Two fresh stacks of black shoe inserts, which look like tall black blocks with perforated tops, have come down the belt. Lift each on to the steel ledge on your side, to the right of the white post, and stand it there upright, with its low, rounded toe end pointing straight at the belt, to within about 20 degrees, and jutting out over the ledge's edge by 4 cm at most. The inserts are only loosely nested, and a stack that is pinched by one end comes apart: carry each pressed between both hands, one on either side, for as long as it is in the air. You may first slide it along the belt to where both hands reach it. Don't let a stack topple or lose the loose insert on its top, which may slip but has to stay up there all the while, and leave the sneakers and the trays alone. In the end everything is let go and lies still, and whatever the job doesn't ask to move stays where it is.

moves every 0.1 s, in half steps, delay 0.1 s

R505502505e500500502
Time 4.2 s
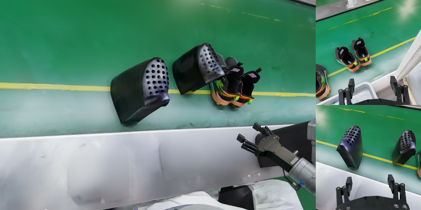C556 R648645303456558569585502553071e670654194 L438646267513557581598504481070e459651155

R522508520503504495500e502502507
R546518540507508489500e505506512
R567528557510510484500e506508518
R584538572513512480500e509510523
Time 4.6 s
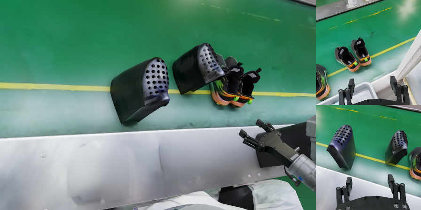C556 R655648309462558572587494549071e671654196 L438646267513557581598504481070e459651155

R595548583514514477500e510510527
R606556591515516471500e512510534
R609562596515514464500e513510538
R606568597516512461500e514510543
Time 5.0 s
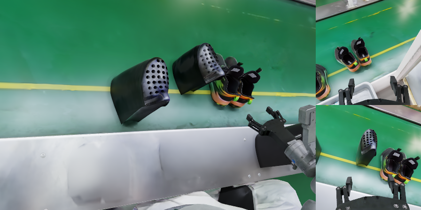C556 R677658326483555582588471538071e673656202 L438646267513557581598504481070e459651155

R596570595515508456500e514508544
R583572592515504454500e514506544
R565568590516498452500e514502546
R546568581514492450500e512500546
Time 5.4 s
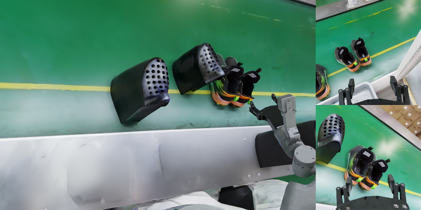C556 R696671346505546589574439528071e676657210 L438646267513557581598504481070e459651155

R523564574514484450500e512498546
R501562566514478452500e510498544
R481562553513474456500e508496543
R465562541509468461500e507492539
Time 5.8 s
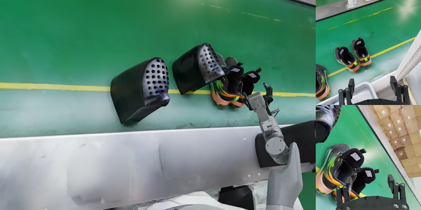C556 R700683361508533594543413526071e678657219 L438646267513557581598504481070e459651155

R457562527506466466500e508490537
R453558515505466470500e507490532
R454558503504468476500e504492528
R460552495500472482500e503492523
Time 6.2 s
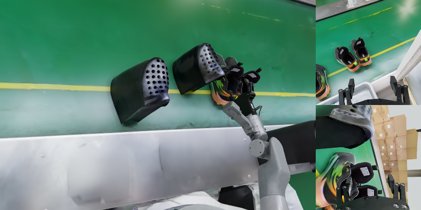C556 R690696365489527596511405528071e679655226 L438646267513557581598504481070e459651155

R467542492499476487500e504492517
R475530492498482491500e503494515
R487518495499490496500e500496508
R495506497e501498502
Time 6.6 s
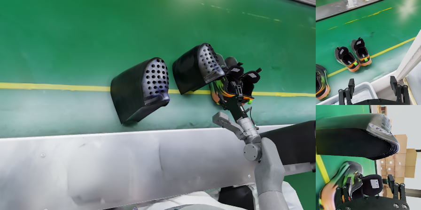C556 R684702364479528594501404529071e680654229 L438646267513557581598504481070e459651155

hold
hold
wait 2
R500508510
R498516518
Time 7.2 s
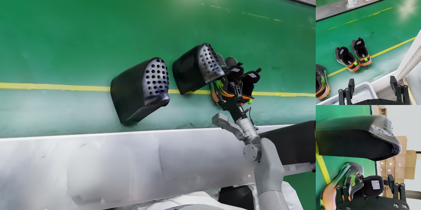C556 R684703364478528593501404529071e679654230 L438646267513557581598504481070e459651155

R494518523
R494516523
R496516524
R498510516
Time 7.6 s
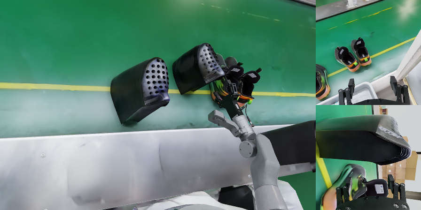C556 R683707368478529593500404530071e679656234 L438646267513557581598504481070e459651155

R496510518
R495516519
R492518523
R493514521
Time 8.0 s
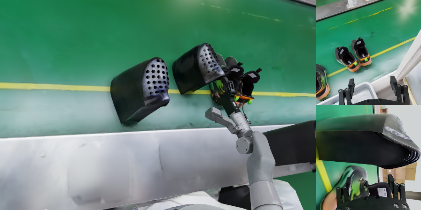C556 R682710372478529593500404529071e677660238 L438646267513557581598504481070e459651155

R493512521
R494516523
R492518525
R493514521
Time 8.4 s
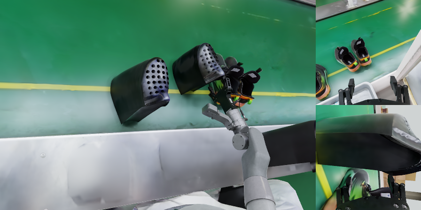C556 R681713376478529593500404529071e674665242 L438646267513557581598504481070e459651155

R493514521
R492516523
R490516526
R492512523
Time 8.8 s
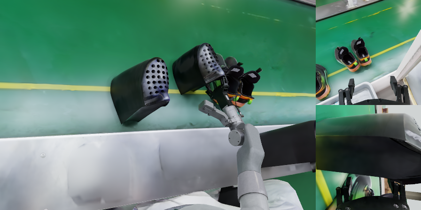C556 R680716379478529593500404529071e671668246 L438646267513557581598504481070e459651155

R492512523
R491514522
R488514526
R491510522
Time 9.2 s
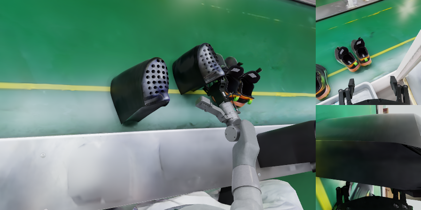C556 R679719384478529593500404529071e668671251 L438646267513557581598504481070e459651155

R491508522
R490512524
R487514528
R491508522
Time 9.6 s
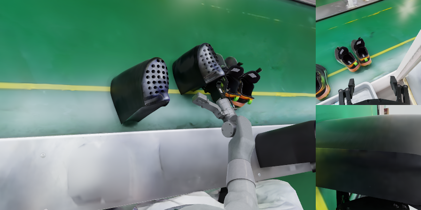C556 R677722389478529593500404530071e664673257 L438646267513557581598504481070e459651155

R489506522
R488508524
R483510527
R485506529
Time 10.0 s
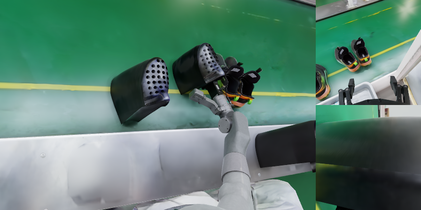C556 R676723392479529593500404529071e660674262 L438646267513557581598504481070e459651155

R483506529
R487500520
R488500514
R491502512
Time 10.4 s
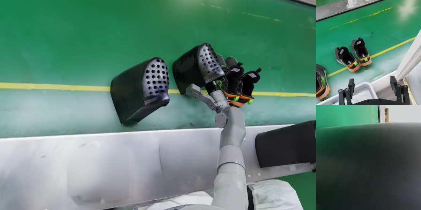C556 R673724397479528593501404529071e656674268 L438646267513557581598504481070e459651155

R484502508
R481498502500498500500
R478502497
R479502495500496500500
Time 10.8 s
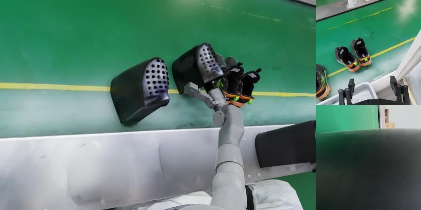C556 R670724398478528593500404529071e656674268 L438646267513557581598504481070e459651155

R471502493500494500500
R471500493
R477502494500496500500
R477504494
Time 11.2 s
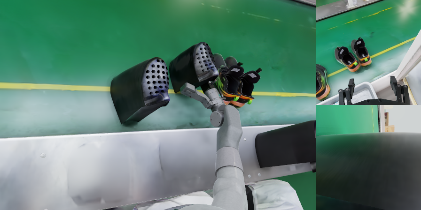C556 R665724397475528593500404529071e657675265 L438646267513557581598504481070e459651155

R472502495500494500500
R466502494498494500500
R479502495
R479502495500496500500
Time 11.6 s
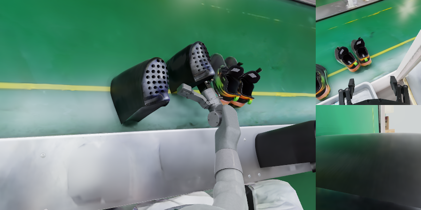C556 R660724396472529592498404529071e658676263 L438646267513557581598504481070e459651155

R477502494
R469502493500496500500
R473502493
R475502494500496500500
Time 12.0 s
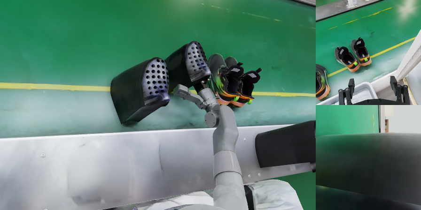C556 R655724394470528591498404529071e658677261 L438646267513557581598504481070e459651155

R473500493500494500500
R471502493
R468502494500494500500
R468502494
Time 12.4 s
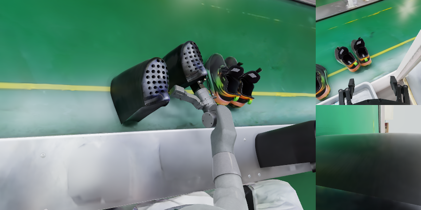C556 R650724393467528590497404529071e659678259 L438646267513557581598504481070e459651155

R473502493498496501500
R479504495
R502492492
R519482488499500498500
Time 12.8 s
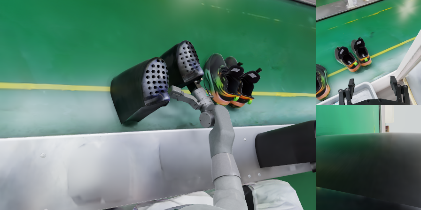C556 R646724392465529589497404529071e661677257 L438646267513557581598504481070e459651155

R536466478493502494500
R542456469490502491500
R546438455485504486500
R545432443481508483500
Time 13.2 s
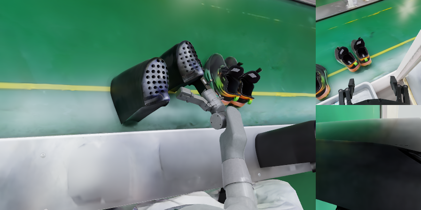C556 R653716388468535588493407535071e667671252 L438646267513557581598504481070e459651155

R537420433476508480500
R533424424471508477500
R516454452481504483500
R498494481492498492500
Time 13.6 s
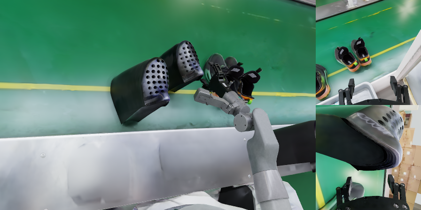C556 R661699375480553583484415550071e679652242 L438646267513557581598504481070e459651155

R499512494
hold
hold
hold
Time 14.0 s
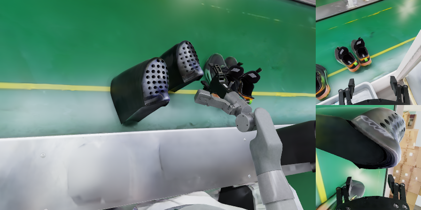C556 R661701374480554582483416552071e680649241 L438646267513557581598504481070e459651155

L502504500e500500498
L504518501499502498500e505500497
L510538502498506493500e510502494
L518558502497508489500e515502489
L524572502495508485500e520504486
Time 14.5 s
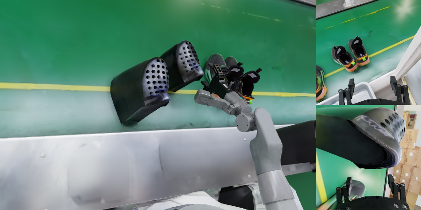C556 R661701374480554582483416552071e680649241 L440651267517557580598501478070e460651154

L533584500496510483500e525504483
L544592498497512479500e529504482
L557598495500510473500e534504479
L567598494503510470500e538502478
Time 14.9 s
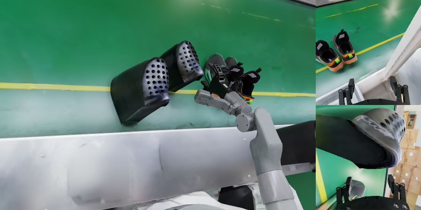C556 R661701374480554582483416552071e680649241 L447667268530555578595489471070e465652151

L577594490506508466500e541502477
L585584488508504465500e542502477
L594574487509500461500e546500478
L597560488512498460500e546500480
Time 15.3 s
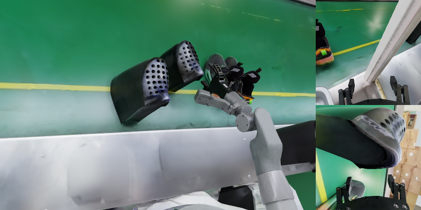C556 R661701374480554582483416552071e680649241 L462685266545542579589470465070e473652146

L595546488516494459500e546498480
L591530491518488459500e548496481
L586520492516484459500e549496483
L578506494516482459500e546496486
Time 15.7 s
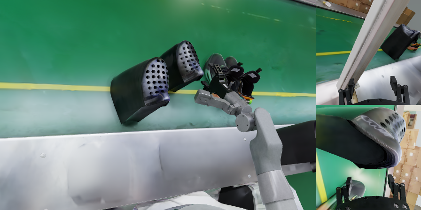C556 R661701374480554582483416552071e680649241 L481692265549518585580451465070e482652143

L567498495516478461500e544494488
L556492497515476464500e544494490
L546488499512476468500e539494491
L533486500509478471500e534494494
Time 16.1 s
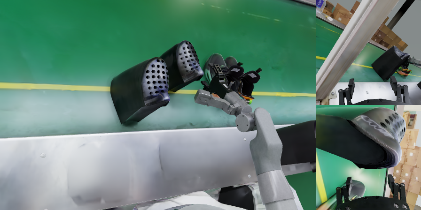C556 R661701374480554582483416552071e680649241 L493692264537496593570435470070e490651140

L525486498508480475500e530496495
L519488498507482479500e526496496
L513492499504486484500e517498498
L506496499502492490500e511498498
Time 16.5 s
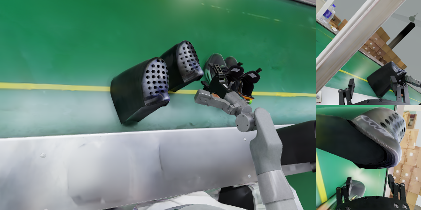C556 R661701374480554582483416552071e680649241 L498689264523486596563426475070e496650139

Le504500499
hold
hold
hold
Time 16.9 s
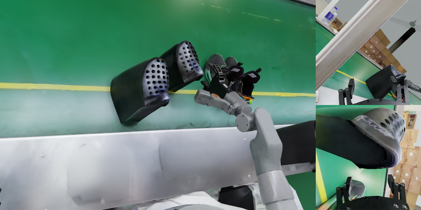C556 R661701374480554582483416552071e680649241 L498689264520485597561425476070e497651139

hold
L503500503e500504500
L513504507501504502500e501514502
L528510513503510505500e502530507
L542516520506514508500e503546513
L557520528508518510500e504560519
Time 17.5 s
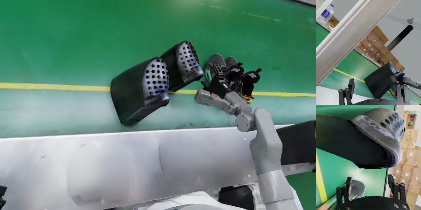C556 R661701374480554582483416552071e680649241 L502690266525484596562426472070e497654141

L569524537510522511500e506572526
L580526544511524513500e506582536
L589528548512526517500e504586544
L598528552512530519500e503590556
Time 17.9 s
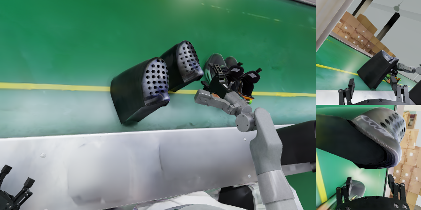C556 R661701374480554582483416552071e680649241 L520697274544482588563436455070e498671148

L607530559513532524500e502594568
L612530564516534527500e499594580
L614530566517536531500e498592594
L612530566518536535500e496584602
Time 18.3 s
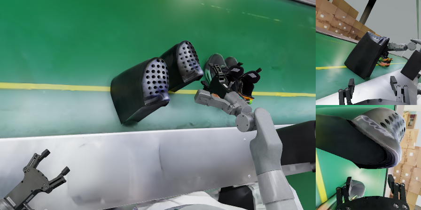C556 R661701374480554582483416552071e680649241 L540704284565485575561451437070e498687161

L607528569519534540500e494574610
L603530570520532544500e492564617
L592528571522530546500e491552623
L579528574523526551500e490540625
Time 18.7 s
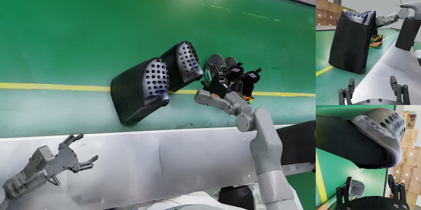C556 R661701374480554582483416552071e680649241 L564713298585502553553482417070e497702186

L566526577525522551500e490528625
L551522580525518551500e491516621
L536518581525516551500e491506615
L524510580525512549500e492498609
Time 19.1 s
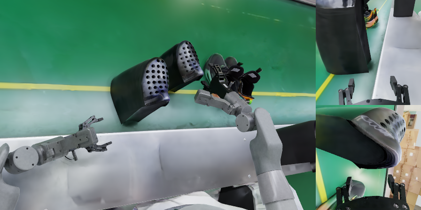C556 R661701374480554582483416552071e680649241 L575719314586527544541514410070e495706209

L512504577524508545500e493492597
L505498573523506541500e494488585
L499496565520504536500e495484573
L497492555516502528500e495486556
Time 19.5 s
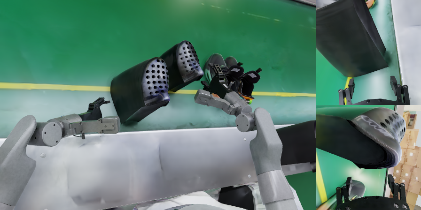C556 R661701374480554582483416552071e680649241 L576720328577545546529539413070e494705226

L496492540512500519500e496488540
L496494524507500512500e497492522
L498500510503500505500e498498508
hold
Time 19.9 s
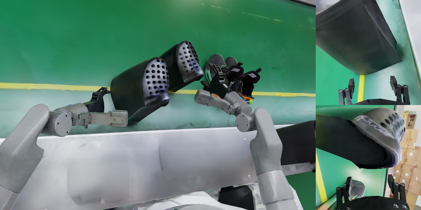C556 R661701374480554582483416552071e680649241 L575719334573549548525546415070e494703232

hold
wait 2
R504504499500504502500e500504498
R515512497496514509500e499510498
R528526494487528521500e497520497
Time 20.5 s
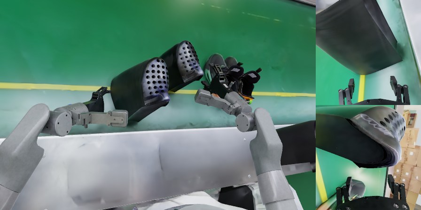C556 R662701374481555582486416553071e680650241 L575719334572549548525547415070e494703232

R532542485478538532500e492528498
R528554476472544541500e490534498
R511568462464546549500e488538497
R486574447457546560500e486542499
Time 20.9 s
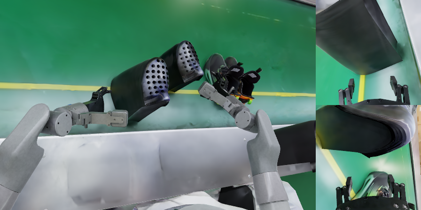C556 R668713368488568573529432568071e678656240 L575719334572549548525547415070e494703232

R454572435453542567500e484544500
R420562429450536572500e482544500
R396542430449528574500e481542504
R382516435454520573500e480540506
